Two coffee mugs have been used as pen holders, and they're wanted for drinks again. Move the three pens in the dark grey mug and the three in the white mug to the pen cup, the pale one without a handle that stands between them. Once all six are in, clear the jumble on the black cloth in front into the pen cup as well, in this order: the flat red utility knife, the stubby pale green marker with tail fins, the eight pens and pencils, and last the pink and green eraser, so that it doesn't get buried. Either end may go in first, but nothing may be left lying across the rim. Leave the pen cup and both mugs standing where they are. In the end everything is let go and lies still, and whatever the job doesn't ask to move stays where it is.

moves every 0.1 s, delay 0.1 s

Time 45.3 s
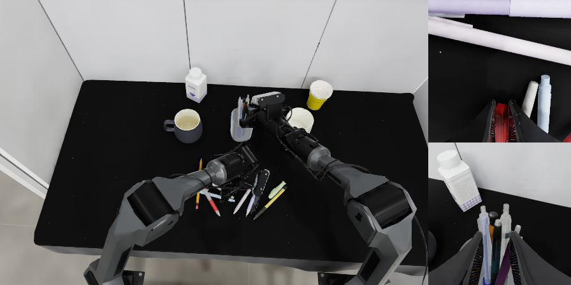C562 R531691387459544580591515538021 L515724333489599507465502406011

R509489485499501500500 L499503502
R512482479498502501500 L499503501
R518487476493504502500 L502503500
R521496475487505502500 L505503499
R524507474481508503500 L513502497501500499490
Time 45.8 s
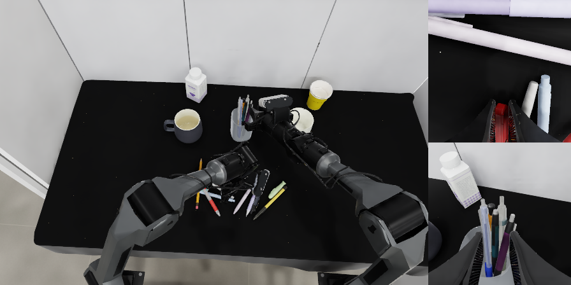C562 R535687380461546580592518535021 L515724333489599507465502406011

R526513474478510504500 L520501495
R527516474477513505500 L526500499502500497490
R527517474477513505500 L529498502502500496490
R527517474477513505500 L525492507503501495490
R527516474477512505500 L521485510504501494490
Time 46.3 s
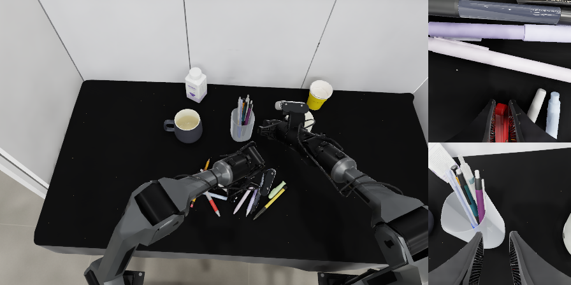C562 R546692371469565570594531513021 L520724334491599509465505407011

R526515473477513506500 L515475508505500492490
R525515473477513506500 L512465507506498490490
R524515472478514506505 L509459511507494487490
R523515472478515506505 L508456515509489485490
R518515472478515505500 L506458518509485483490
